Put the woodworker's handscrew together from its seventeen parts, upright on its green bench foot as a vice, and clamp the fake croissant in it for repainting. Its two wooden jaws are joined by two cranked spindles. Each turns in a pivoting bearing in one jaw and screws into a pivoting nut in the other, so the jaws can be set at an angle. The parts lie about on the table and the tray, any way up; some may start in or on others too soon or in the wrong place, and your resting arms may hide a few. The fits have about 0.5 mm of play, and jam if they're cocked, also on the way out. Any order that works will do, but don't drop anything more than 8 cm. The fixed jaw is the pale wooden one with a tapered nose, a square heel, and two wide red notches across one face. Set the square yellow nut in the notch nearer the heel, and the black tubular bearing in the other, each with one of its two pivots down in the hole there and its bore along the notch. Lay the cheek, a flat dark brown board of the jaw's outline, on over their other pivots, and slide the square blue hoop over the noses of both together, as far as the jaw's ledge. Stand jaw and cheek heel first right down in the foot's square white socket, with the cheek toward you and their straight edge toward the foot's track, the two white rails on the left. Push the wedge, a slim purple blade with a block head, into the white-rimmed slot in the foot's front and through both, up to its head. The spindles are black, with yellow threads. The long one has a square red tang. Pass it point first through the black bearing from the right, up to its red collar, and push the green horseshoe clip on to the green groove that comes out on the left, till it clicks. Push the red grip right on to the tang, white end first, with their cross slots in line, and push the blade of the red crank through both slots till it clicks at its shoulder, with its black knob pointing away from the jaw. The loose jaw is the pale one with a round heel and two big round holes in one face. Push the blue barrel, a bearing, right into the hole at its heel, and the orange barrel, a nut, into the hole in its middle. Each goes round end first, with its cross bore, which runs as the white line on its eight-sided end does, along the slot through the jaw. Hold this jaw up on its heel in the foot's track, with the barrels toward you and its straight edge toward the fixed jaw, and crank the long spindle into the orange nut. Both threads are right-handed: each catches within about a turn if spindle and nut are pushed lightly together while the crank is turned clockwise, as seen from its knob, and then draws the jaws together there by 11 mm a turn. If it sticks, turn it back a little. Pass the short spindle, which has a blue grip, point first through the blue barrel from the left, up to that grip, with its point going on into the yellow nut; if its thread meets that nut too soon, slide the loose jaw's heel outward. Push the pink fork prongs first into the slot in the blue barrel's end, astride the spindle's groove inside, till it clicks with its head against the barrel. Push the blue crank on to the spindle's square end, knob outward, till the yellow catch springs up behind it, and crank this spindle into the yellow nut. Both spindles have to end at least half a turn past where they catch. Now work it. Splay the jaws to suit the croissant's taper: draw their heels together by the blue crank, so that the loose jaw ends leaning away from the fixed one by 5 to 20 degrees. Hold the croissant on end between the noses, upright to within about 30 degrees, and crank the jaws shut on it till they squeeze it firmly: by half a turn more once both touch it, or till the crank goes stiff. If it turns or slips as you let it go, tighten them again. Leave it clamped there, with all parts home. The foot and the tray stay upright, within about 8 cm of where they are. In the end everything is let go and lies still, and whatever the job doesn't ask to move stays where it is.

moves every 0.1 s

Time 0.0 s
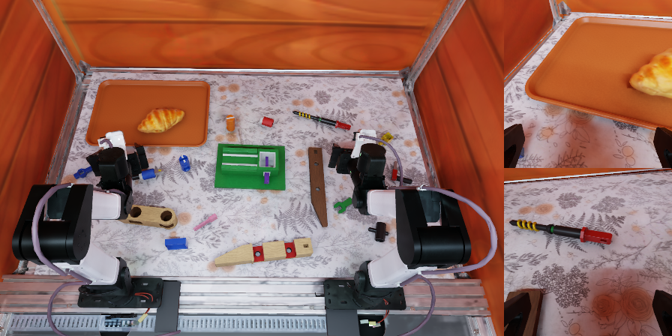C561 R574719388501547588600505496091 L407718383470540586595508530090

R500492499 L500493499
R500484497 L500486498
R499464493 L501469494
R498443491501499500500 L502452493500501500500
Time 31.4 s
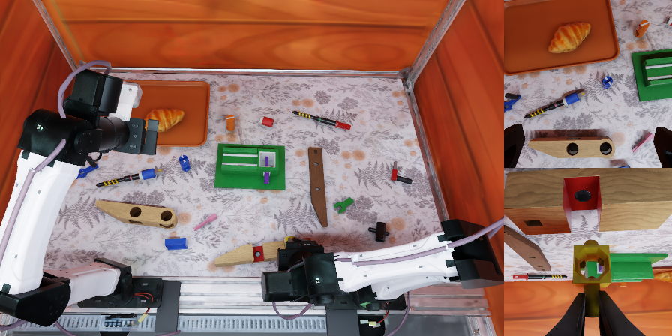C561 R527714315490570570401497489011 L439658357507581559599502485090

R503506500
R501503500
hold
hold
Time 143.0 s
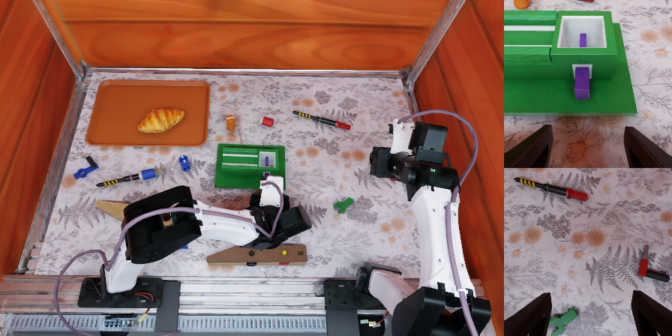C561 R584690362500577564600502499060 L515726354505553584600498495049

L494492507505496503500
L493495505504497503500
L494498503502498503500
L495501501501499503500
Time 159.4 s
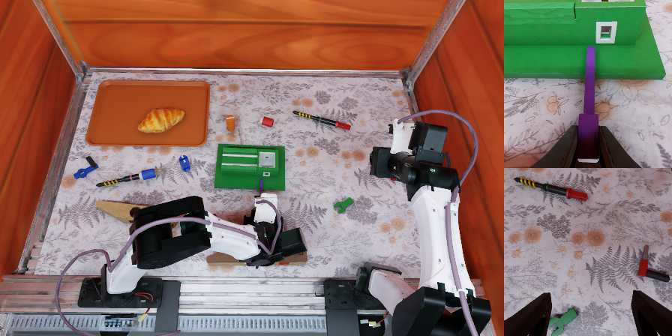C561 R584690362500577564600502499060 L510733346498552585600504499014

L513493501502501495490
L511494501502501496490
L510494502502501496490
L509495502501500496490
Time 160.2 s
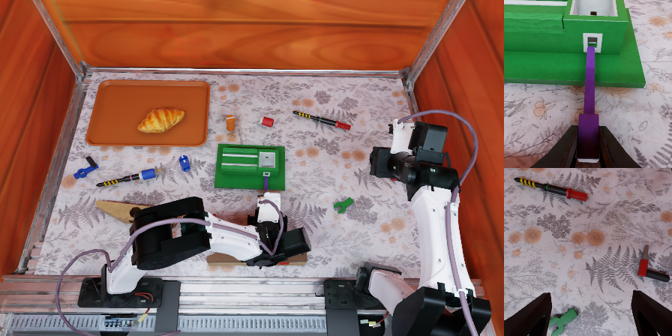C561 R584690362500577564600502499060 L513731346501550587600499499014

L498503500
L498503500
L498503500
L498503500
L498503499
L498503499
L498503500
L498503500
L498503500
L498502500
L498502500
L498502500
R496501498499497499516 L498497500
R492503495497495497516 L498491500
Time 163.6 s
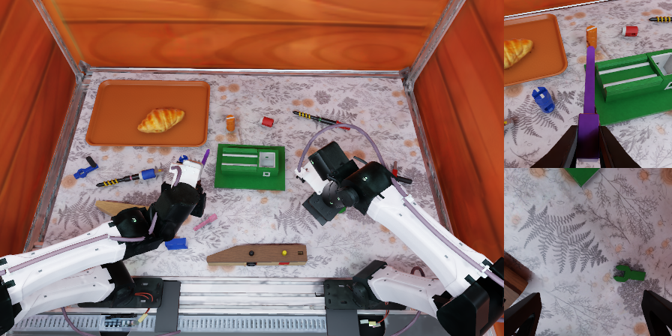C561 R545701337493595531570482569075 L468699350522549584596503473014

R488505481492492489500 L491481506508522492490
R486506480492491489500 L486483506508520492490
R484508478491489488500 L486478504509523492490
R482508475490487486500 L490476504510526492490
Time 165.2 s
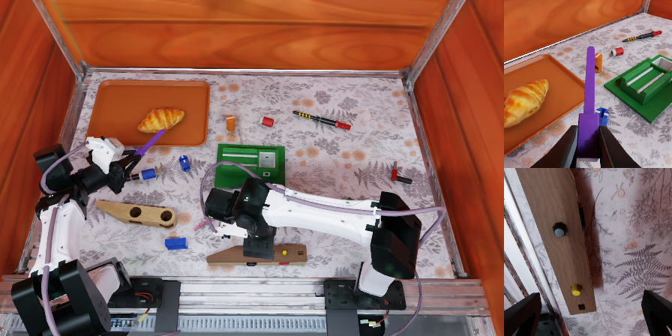C561 R510711315514599507512491599075 L432691362563531571575501434014

R507512483491491488500 L509480492507512495490
R511513485492493489500 L510481492506510495490
R510512487493494489500 L508481493506508495490
R510510488494495490500 L508482493505507495490
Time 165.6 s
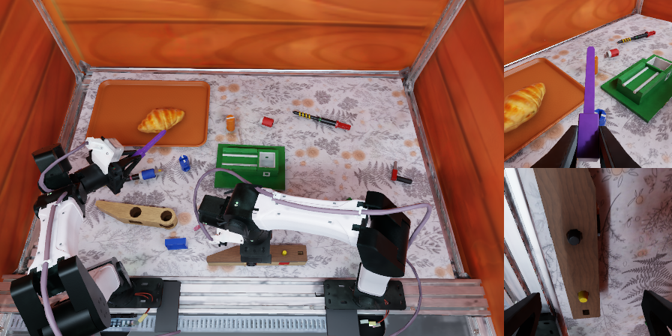C561 R508714312519598504504495600075 L432691362566530569572502431014

R512511490495496491500 L507483494505507495490
R512510491495497492500 L507483494505507495490
R513512492495497493500 L507486495504506496490
R514515492495497493500 L506491495503505496490
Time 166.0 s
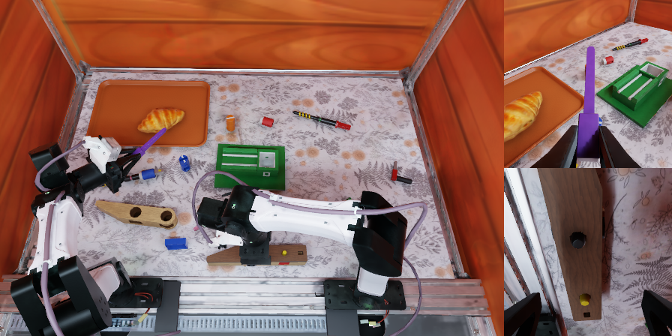C561 R509716312520598503503496600075 L433687361569525567569503428014

R514513492496498493500 L505495496502503498490
R512510493496498493500 L503497498
R511507493496498494500 L501499499
R511507493496498493500
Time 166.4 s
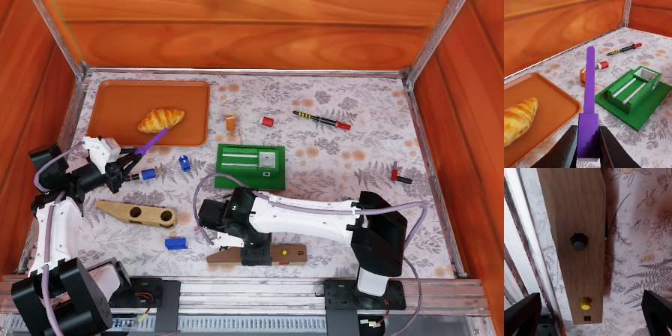C561 R509717312520598503502496600075 L434686360571523566568503426014

R512506493496498493500
R512506493496498493500
R512506493496499493500
R510504494497499494500
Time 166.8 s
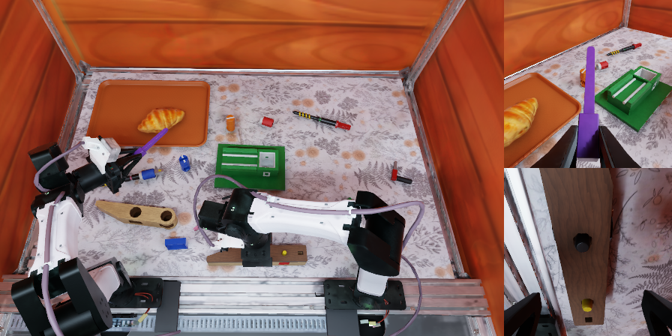C561 R510719311522597502501498600075 L434686360571523566567503426014

R509501495498499495500
R507499497499500497500
R505499498
R504499499
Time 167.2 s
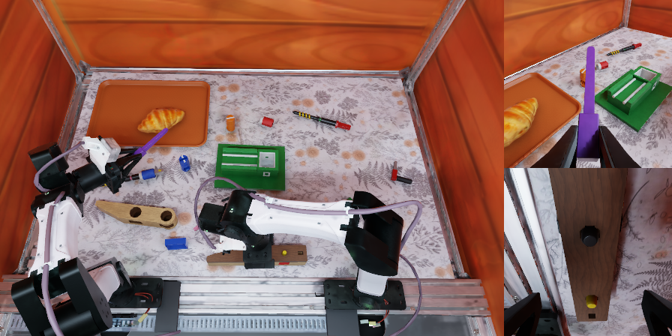C561 R512719310525597500501499600075 L434686360571523566567503426014

R502499500
hold
hold
hold
hold
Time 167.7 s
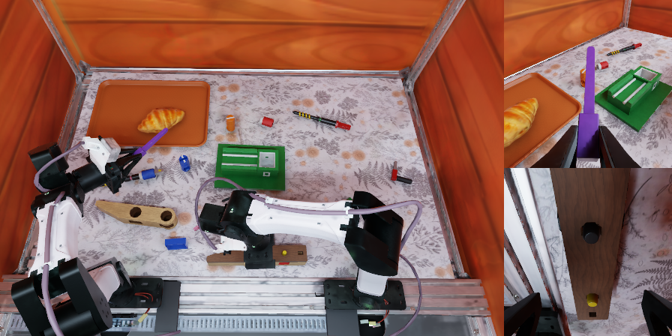C561 R512719310526597500501500600075 L434686360571523566568503426014

hold
hold
R499498501
R499498501
R499498501
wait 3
R500505501
R502510501
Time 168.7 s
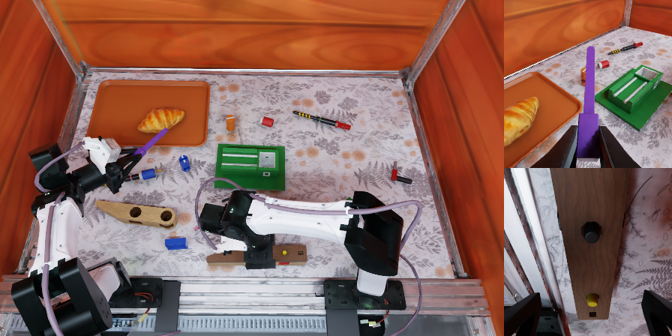C561 R513720309527596500501500600075 L434686360571523567568503427014

R503518501
R500521502500500502500
R496519504501499504500
R493518504501499505500
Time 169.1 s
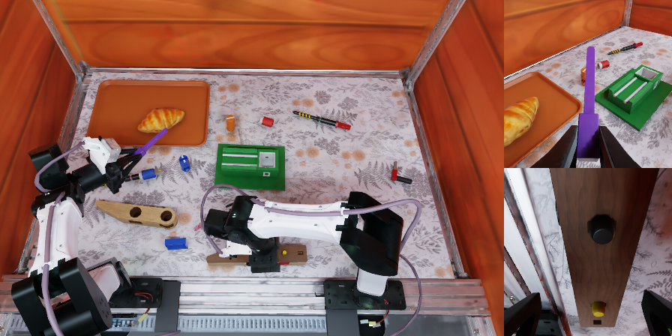C561 R516724308530596499501501600075 L434686360571524567568503427014

R493517504501499505500
R493515505501499504500
R493514505501499504500
R493512505501499504500
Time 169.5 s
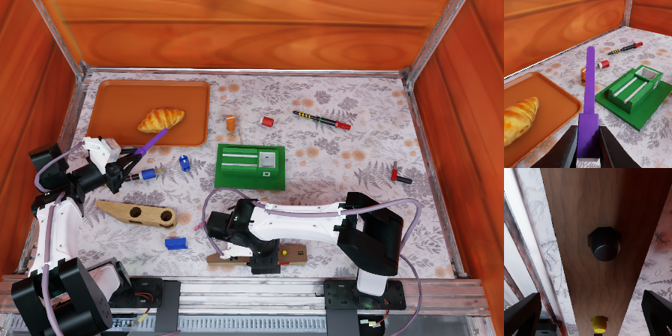C561 R516727308528596500501500600075 L434686360571524567568503427014

R494513505501499503500
R495514505
R495513505
R495511504
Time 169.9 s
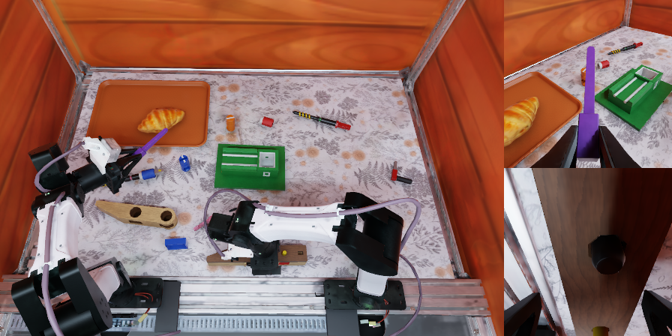C561 R516729308528596500501500600075 L434686360571524567568503427014

R494509505
R494508505
R495508504
R496508504
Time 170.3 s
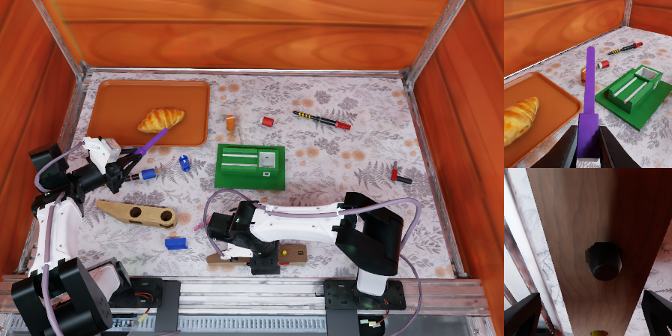C561 R516730309526597500501500600075 L434686360571524567568503427014

R497507503
R498506502
R499504501
R500502500
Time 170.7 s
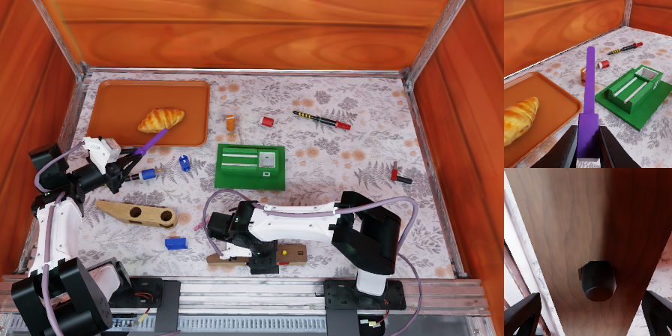C561 R515731309525597500500500600075 L434686360571524567568503427014

hold
hold
hold
R500500500500501500460
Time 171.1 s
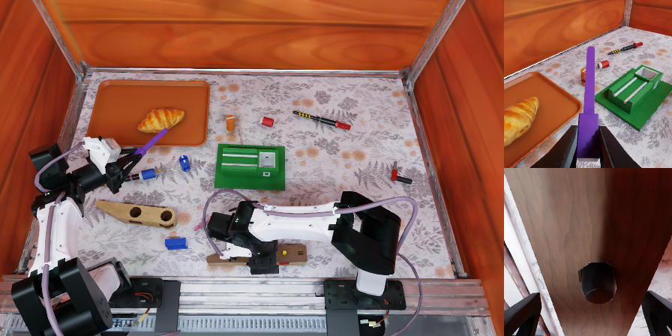C561 R515731309525597500500500600066 L434686360571524567568503427014

R500500500500501500460
R500500500500500500460
R501500499499500500460
R500500499499500500460
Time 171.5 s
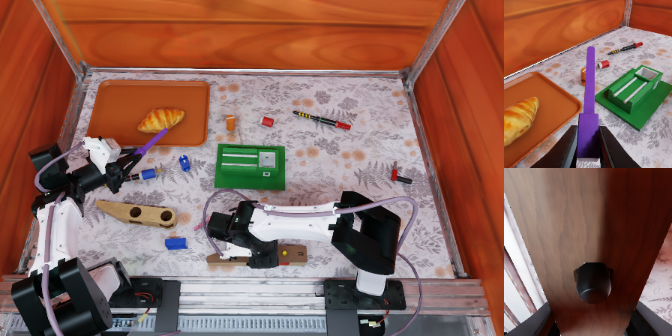C561 R515731310525597501500499600042 L434686360571524567568503427014

R500500499499500500460
R500500499
R500500500
R500500499
R500500499
R500495499
R500490499
R501478500
R501466500
R500454503503501502490
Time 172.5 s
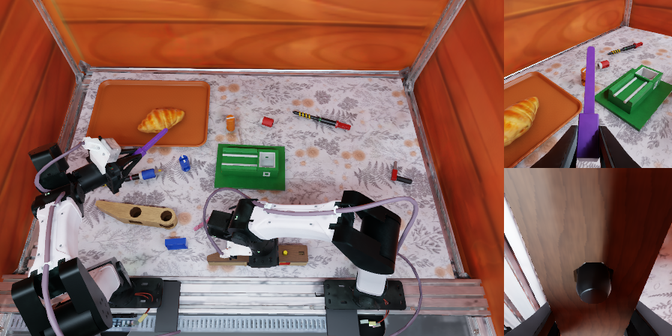C561 R515730310526596499500501600042 L434686360571524567568503427014

R498446507507502505490
R499442513514504509490
R500440518519506511490
R500440524524507513490
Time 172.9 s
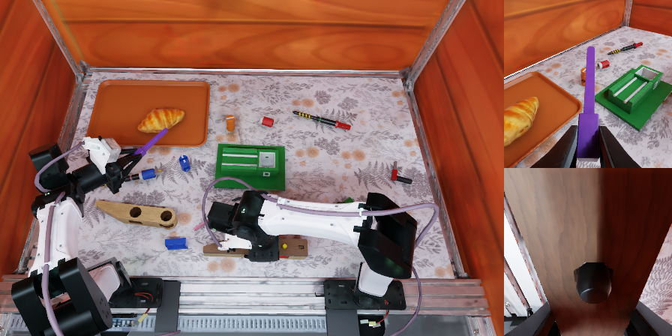C561 R514720311520598504502496600042 L434686360571524567568503427014

R499442528526508514490
R497442530528509515490
R495441531529510517490
R493440532530510518490
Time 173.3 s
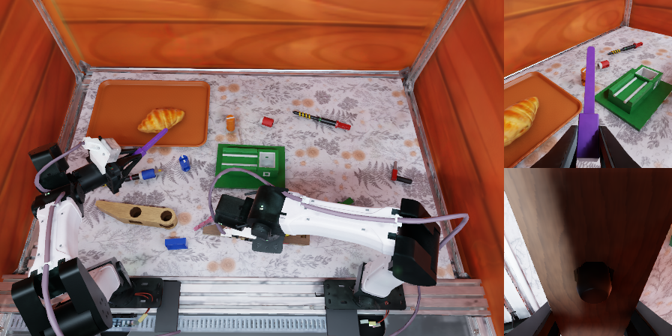C561 R514708319510597524511475596042 L434686360571524567568503427014

R492438533531510519490
R490436534532510521490
R488434535533510522490
R487432536534510524490
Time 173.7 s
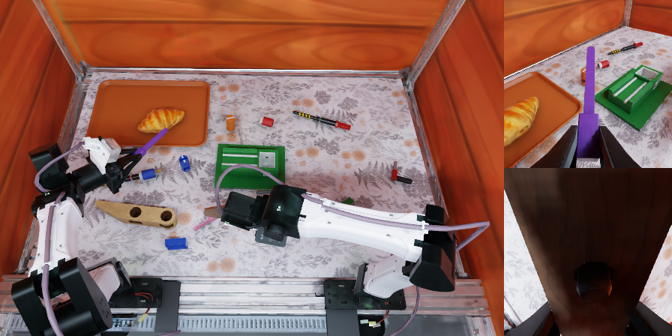C561 R515698325504590542519458589042 L434686360571524567568503427014

R485429537535510526490
R483426537535510528490
R484424537536511529490
R486435530529509525490
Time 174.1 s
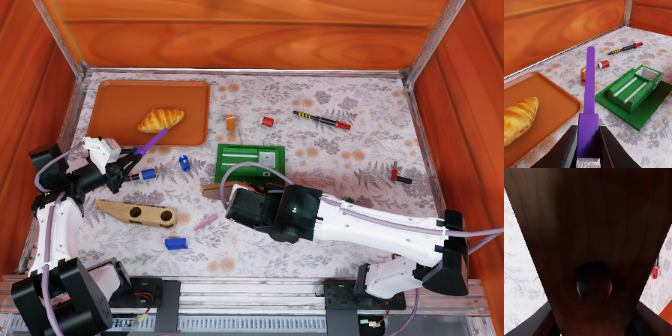C561 R513688332496579561528443577042 L434686360571524567568503427014

R487433529530510525490
R488430530531510526490
R488423533534511529490
R491430526529510526490
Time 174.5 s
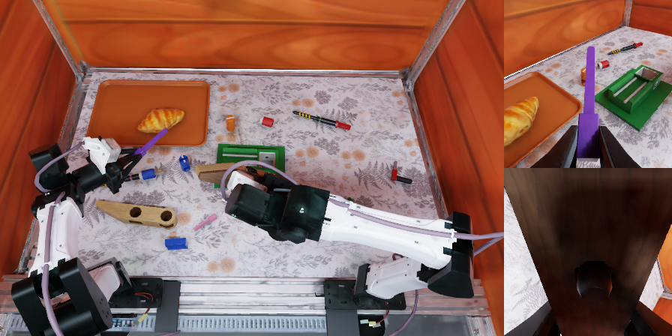C561 R510680338490567574538434565042 L434686360571524567568503427014

R494429526530510526490
R497428527531511526490
R498423530534512528490
R500428524529511526490
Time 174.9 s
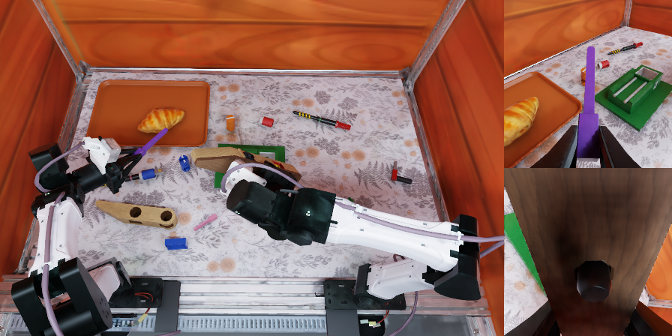C561 R507674343486554583545429554042 L434686360571524567568503427014

R508424524528513528490
R516420523527516530490
R517428519523515528490
R527424517522517530490
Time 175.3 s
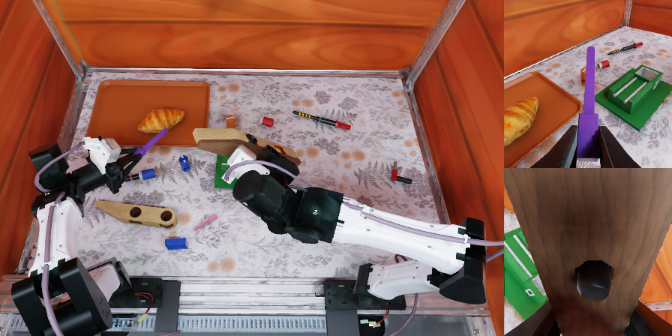C561 R508665349486538591557427539042 L434686360571524567568503427014

R535422516521519533490
R533431512519517530490
R538428512519519532490
R542427511519520534490
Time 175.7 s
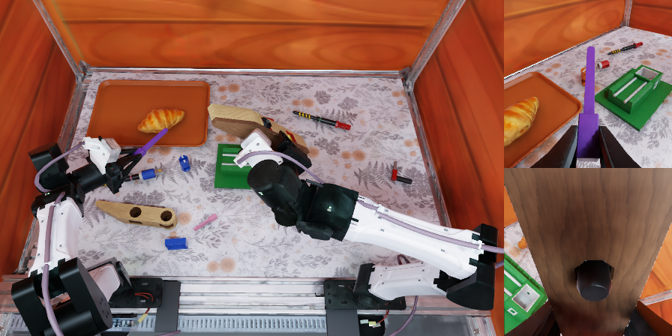C561 R514656353491529595569432527042 L434686360571524567568503427014

R536435509517517530490
R541430508518519533490
R545425507519519536490
R539432505517517534490
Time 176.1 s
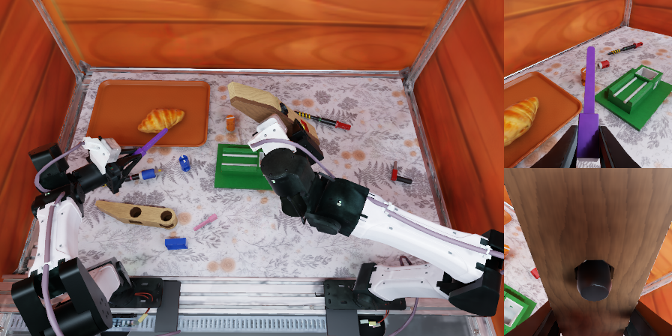C561 R521650357500522598577438514042 L434686360571524567568503427014

R542429505518518537490
R533434500517514533490
R537431502519516536490
R533435499518513533490
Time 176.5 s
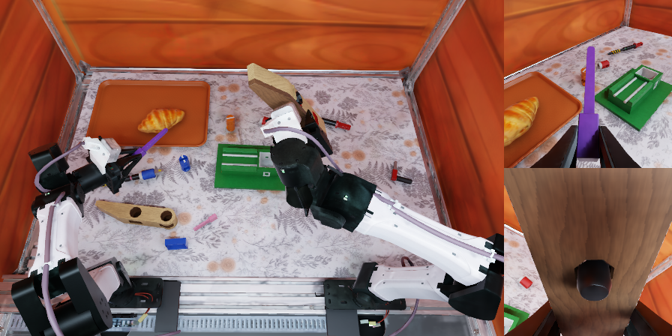C561 R525646360505519598583444506042 L434686360571524567568503427014

R529448503516513535490
R523462505515512536490
R515477507513510535490
R506492508511507532490
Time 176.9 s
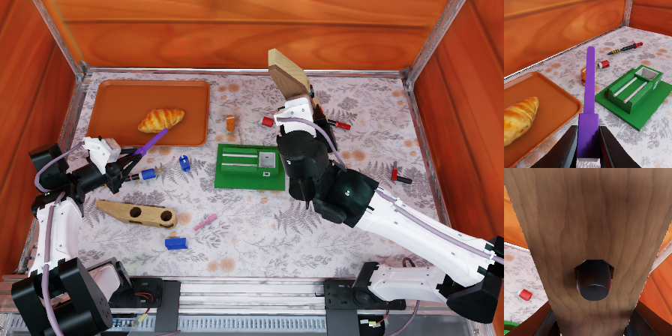C561 R529645363511516598590457497042 L434686360571524567568503427014

R497504508509505528490
R496497507509503525490
R492497508508503525490
R492497510509503527490
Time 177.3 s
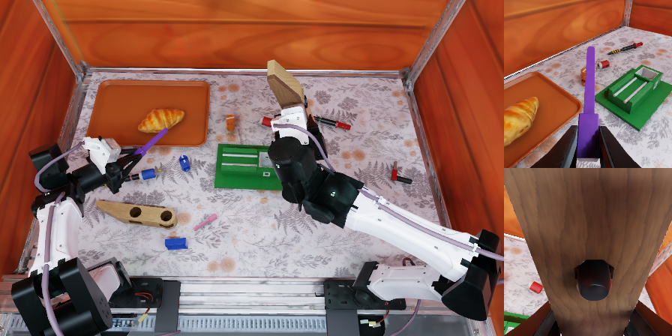C561 R527657366511521597593463497042 L434686360571524567568503427014

R490502512509503527490
R492496509509503525490
R490496510509503525490
R489495511510503526490
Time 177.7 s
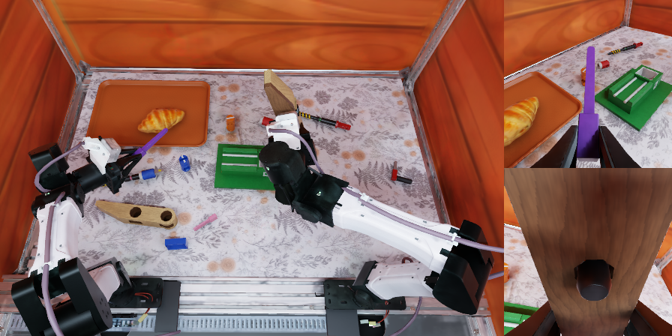C561 R524668368510525596595469499042 L434686360571524567568503427014

R487500514509503526490
R490494512509503524490
R488494513510503524490
R487494514511504526490
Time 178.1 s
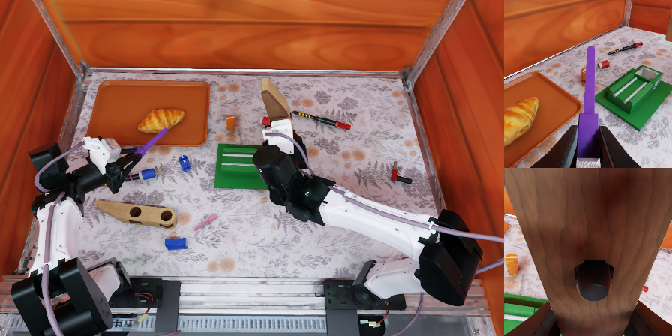C561 R521679371508530595597475500042 L434686360571524567568503427014

R484499516510504526490
R487492514510504524490
R486492514510503524490
R487489514512504524490
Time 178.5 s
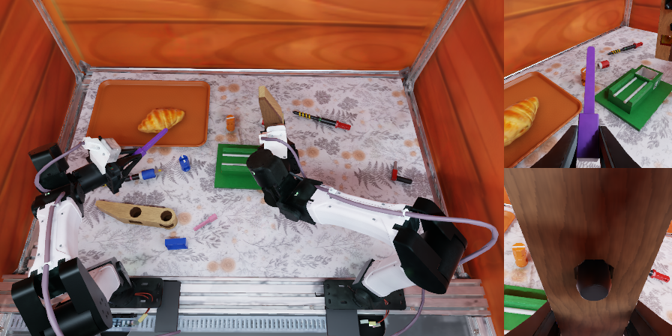C561 R517690373506534594598480501042 L434686360571524567568503427014

R486491515512504524490
R488488513511504522490
R490482512512504521490
R492476511513505521490
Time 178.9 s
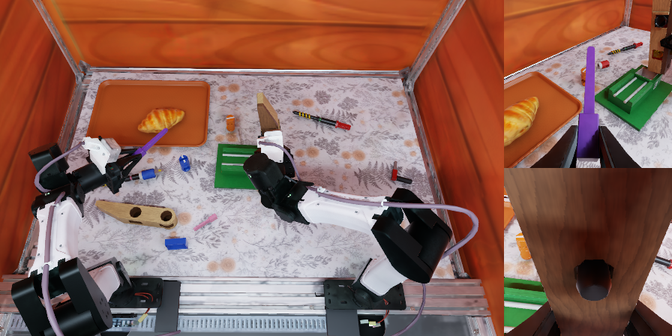C561 R515699375504536593599485502042 L434686360571524567568503427014

R493475510513505520490
R494475510513505518490
R494474509513505517490
R494473509513505517490
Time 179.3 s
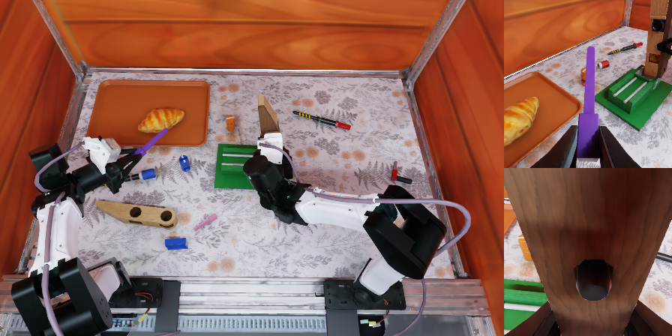C561 R514701376503535594599488501042 L434686360571524567568503427014

R495476508512505516490
R496479507511505515490
R497481507510504513490
R498480506509504512490
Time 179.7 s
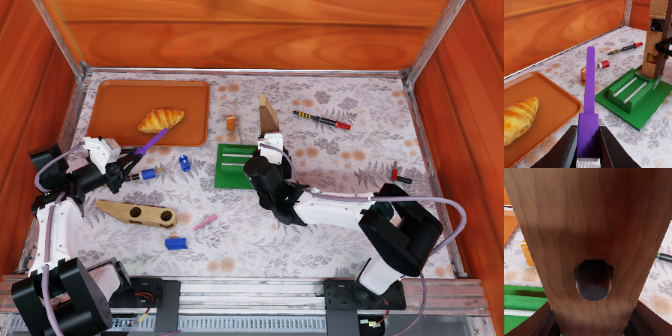C561 R514701377502533594600491500042 L434686360571524567568503427014

R498480505509504512490
R498480505508504511490
R498480505508504511490
R498480505508504511490
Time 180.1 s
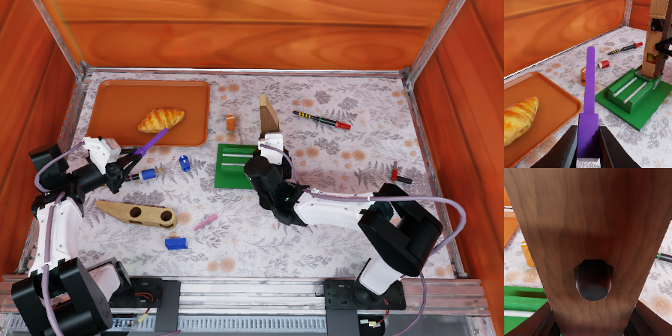C561 R514701377502532595600492500042 L434686360571524567568503427014

R498480505508504511490
R498480505508504510490
R499481504507503509490
R499481504507503508490
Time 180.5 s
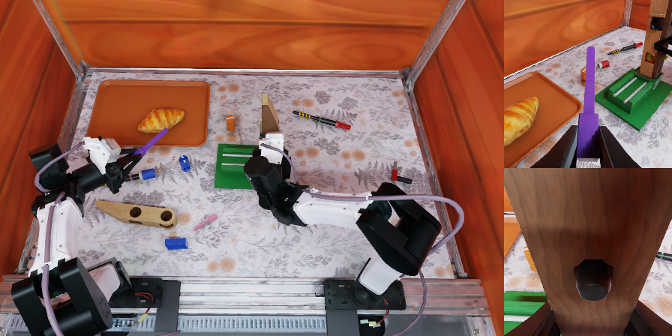C561 R513701377502530595600497499042 L434686360571524567568503427014

R500483503506503506490
R500486502505502504490
R500490501503501502490
R499493500
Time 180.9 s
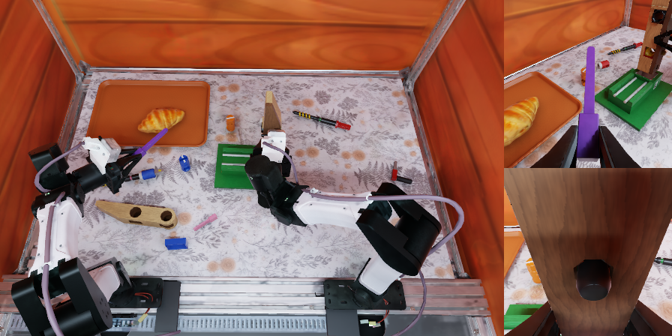C561 R513698378503526596600501496042 L434686360571524567568503427014

R499495500
R499496500
R499496500
R499496500
R499496500
R499497500
R499497500
R499497500
R499497500
R499497500
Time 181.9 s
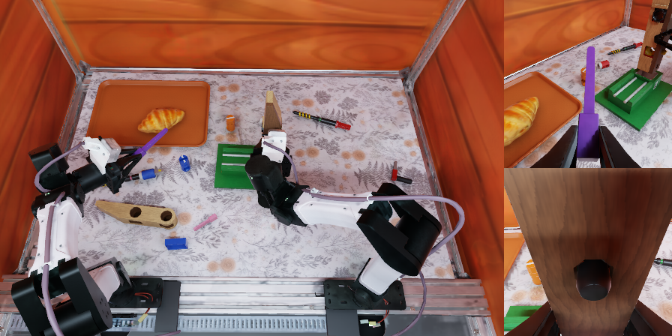C561 R513697378503526596600502496042 L434686360571524567568503427014

R499498500
hold
hold
hold
R499500500500500500508
